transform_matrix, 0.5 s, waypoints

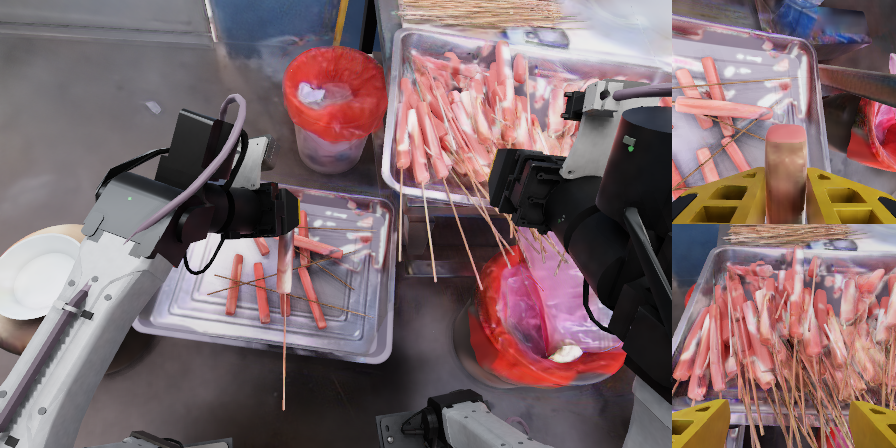R 222 -265 666, 84 -24 -49, -25 -97 4, 59. L 302 3 477, 33 -59 -74, -30 -81 51, 16. Camera -3 4 996, 47 -12 -87, -14 -99 6
right matrix: 0.481 -0.253 0.839 0.222 -0.089 -0.967 -0.240 -0.265 0.872 0.040 -0.488 0.666; gripper: 0.059
left matrix: 0.894 -0.302 0.331 0.302 -0.056 -0.808 -0.586 0.003 0.445 0.505 -0.740 0.477; gripper: 0.016

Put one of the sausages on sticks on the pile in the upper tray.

right matrix: 0.536 0.184 0.824 0.277 0.104 -0.983 0.151 -0.124 0.838 0.004 -0.546 0.654; gripper: 0.060
left matrix: 0.879 0.044 0.475 0.319 0.466 -0.290 -0.836 -0.018 0.100 0.956 -0.275 0.589; gripper: 0.014
